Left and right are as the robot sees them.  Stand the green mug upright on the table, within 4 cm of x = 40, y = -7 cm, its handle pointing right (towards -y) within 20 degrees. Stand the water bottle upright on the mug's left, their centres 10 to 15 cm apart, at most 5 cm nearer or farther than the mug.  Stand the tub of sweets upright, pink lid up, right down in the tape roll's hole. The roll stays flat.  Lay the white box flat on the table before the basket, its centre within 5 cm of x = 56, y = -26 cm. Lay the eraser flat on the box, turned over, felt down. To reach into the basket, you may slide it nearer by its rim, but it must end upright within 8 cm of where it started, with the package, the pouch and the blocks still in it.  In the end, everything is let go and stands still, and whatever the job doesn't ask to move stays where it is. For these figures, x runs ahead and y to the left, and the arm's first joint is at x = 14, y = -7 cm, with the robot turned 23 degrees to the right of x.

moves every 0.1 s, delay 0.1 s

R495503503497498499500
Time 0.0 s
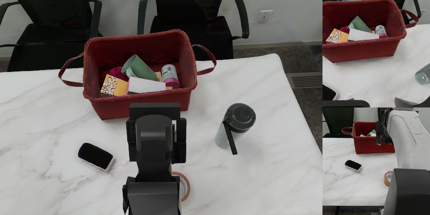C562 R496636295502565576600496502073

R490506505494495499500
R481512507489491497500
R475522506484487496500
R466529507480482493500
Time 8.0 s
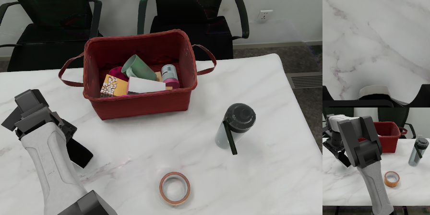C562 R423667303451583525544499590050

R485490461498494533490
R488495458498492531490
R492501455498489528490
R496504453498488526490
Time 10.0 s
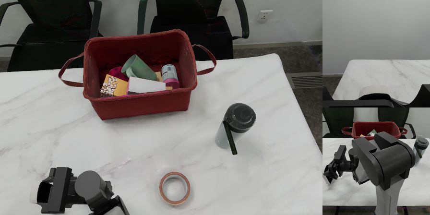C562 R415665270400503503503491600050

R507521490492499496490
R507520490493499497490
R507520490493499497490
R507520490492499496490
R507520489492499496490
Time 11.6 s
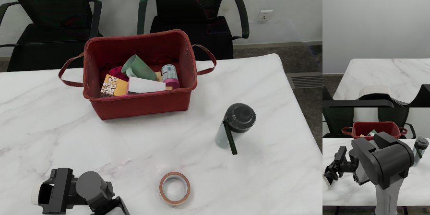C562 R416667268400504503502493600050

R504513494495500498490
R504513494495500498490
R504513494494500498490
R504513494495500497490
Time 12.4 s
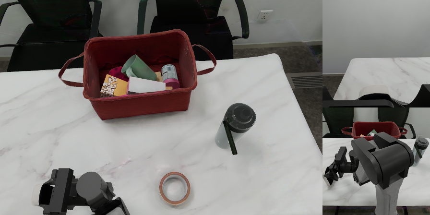C562 R416667268400504503502493600050

R506517492494499496490
R507521491492499496490
R508523489492499495490
R507521490493499496490
R507520491493500496490
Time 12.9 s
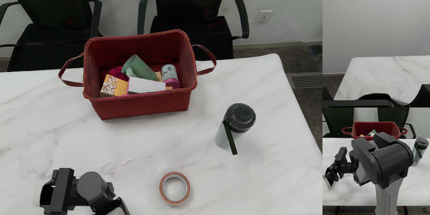C562 R416668268400505502502495600050

R507520490493499496490
R507520490493499496490
R507520490493499496490
R505514493495500497490
R502508496497500499490
R503508496497500499490
R503509496497500498490
R503510496497500498490
R503509496497500498490
R503509496497500498490
R503509496497500498490
R503509496497500498490
R503509496497500498490
R503509496497500498490
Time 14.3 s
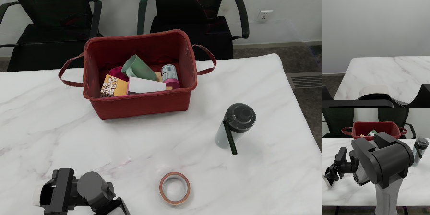C562 R416668268400505502502495600050

R503508496497500498490
R503508496497500499490
R502508496497500499490
R502508496497500499490
R502508497497500498490
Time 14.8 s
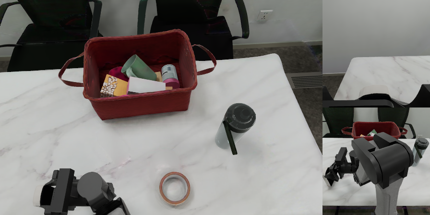C562 R417668268400505502502494600050

R502508497497500498490
R502508497497500498490
R502508497497500499490
R502507497497500499490
R502508496497500498490
R502508497497500498490
R502508497497500498490
R502508497497500498490
R502507497497500499490
R502507497497500499490
R502508497497500498490
R501503498498500499490
R500497500500500500490
R500497500500500500525
R500497499500500500525
R500498500500500500524
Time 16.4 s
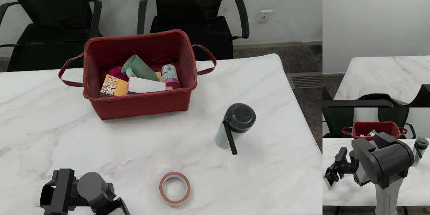C562 R417669267400506502502495600070

R500496500
R500496500
R500496500
R500496500
R507492498
R514489496
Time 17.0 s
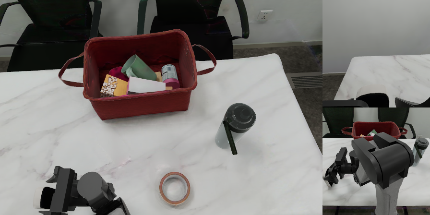C562 R417668267400506502502496600075

R525486498501501501500
R532485500501502501500
R535493509498512500500
R535498517495520499500
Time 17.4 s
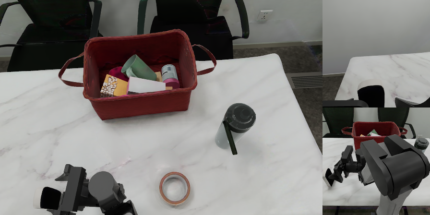C562 R427664269401506509509497600075

R539507526491530498500
R544510535488538498500
R550512539488543499500
R554513541488546499500
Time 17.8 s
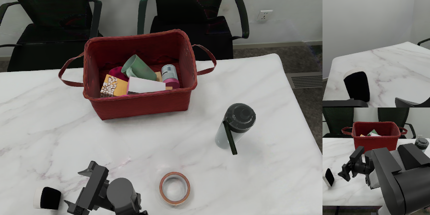C562 R440667276409511540540505591075

R558514541489548499500
R562513541491549499500
R566509543494549497500
R569507543495550496500
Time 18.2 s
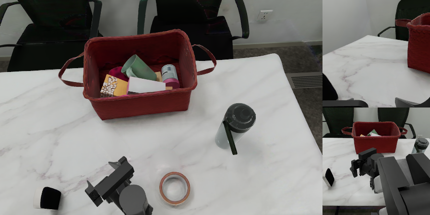C562 R456671287436519575577511563075

R572506542496550493500
R574504542498550491500
R577499540499550489500
R579498537500550488500
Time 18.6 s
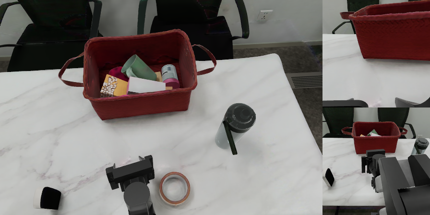C562 R476676298479529593598504521075

R581498530499550489500
R581498524499551490500
R578495521501551493500
R576493518502551495500
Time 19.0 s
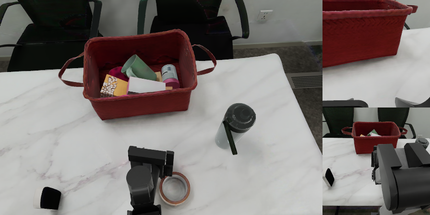C562 R499679305528533590596491474075

R573494513505551497500
R570493511508550498500
R563494507509546498500
R557494505510543498500
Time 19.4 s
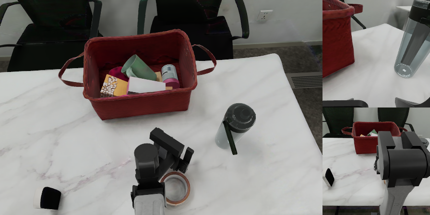C562 R520680310568530567573487432075

R550495504511537497500
R545497505512532497500
R538501506510523497500
R531503508508515498500
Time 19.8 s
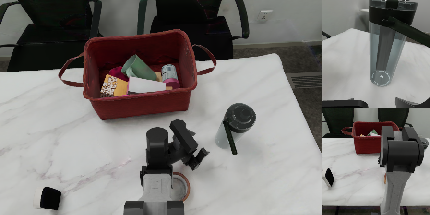C562 R535680311587524543546491412075

R521503508506509498500
R513503508504505499500
R507501508503502499500
R504499508
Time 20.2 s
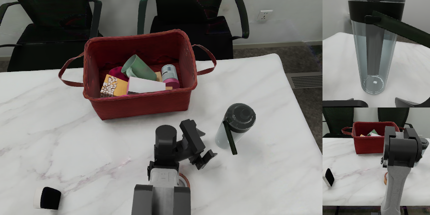C562 R540682311590522538540493409075

R503498507
R503499507
R503499507
R502499507
R502499507
R502499507
R502499507
R502499507
R502499507
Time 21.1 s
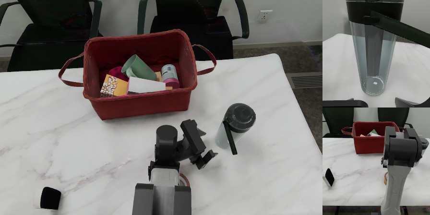C562 R540682312590521538540494409075

R502499506
R502498503
R501499501
hold
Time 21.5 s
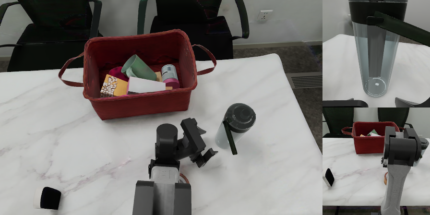C562 R540682313590520538540494409075

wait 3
R506500505
R510501508
R517504510
R519508510
R521509511
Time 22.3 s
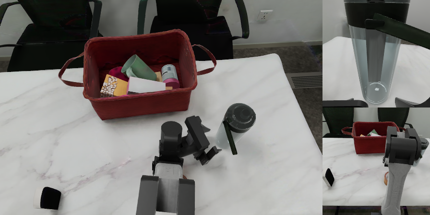C562 R546683315591519536537496407075

R519508511499497501500
R512504510499496501500
R509503510500496501500
R507502510500496501500
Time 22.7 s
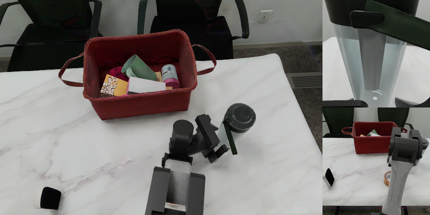C562 R552684317592519535537495407075

R507503509499496501500
R507503508499497501500
R503503507499497501500
R503503507500497501500
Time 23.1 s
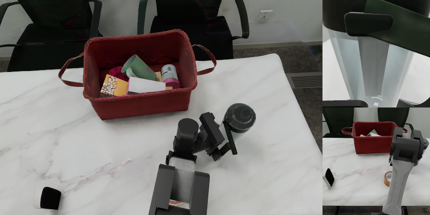C562 R555684319591519536537495407075

R503503506499497501500
R503503505499497501500
R501502505
R498502504
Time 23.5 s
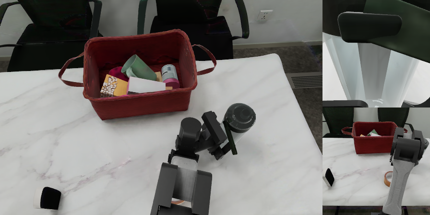C562 R556684319591520536538495408075

R498503504
R498504501
R498505499499498501500
R497505499
R497505499
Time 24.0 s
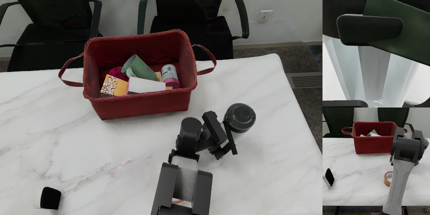C562 R557684319591519536538495408075

R497505499
R497505499
R497505499
R497505499
R497505499
R497505499
R498505499
R498505498
R498504498
R498505498
R498505498
R498505498
R498505498
R498505498
R498504498
